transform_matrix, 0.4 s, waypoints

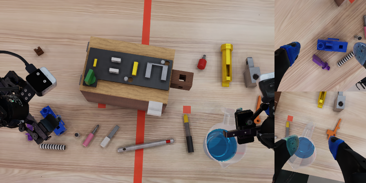R 261 -222 180, 48 7 -87, 22 -98 4, 48. L 264 216 100, 29 -27 -92, -69 -72 0, 84. Camera 128 1 819, 24 1 -97, 6 -100 0
right matrix: 0.848 0.218 0.483 0.261 0.209 -0.975 0.072 -0.222 0.486 0.039 -0.873 0.180; gripper: 0.048
left matrix: 0.660 -0.694 0.288 0.264 -0.639 -0.720 -0.272 0.216 0.396 -0.004 -0.918 0.100; gripper: 0.084

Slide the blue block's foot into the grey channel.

right matrix: 0.848 0.218 0.484 0.261 0.209 -0.975 0.073 -0.222 0.488 0.040 -0.872 0.181
left matrix: 0.554 -0.761 0.338 0.230 -0.664 -0.648 -0.372 0.237 0.502 -0.019 -0.865 0.061; gripper: 0.091
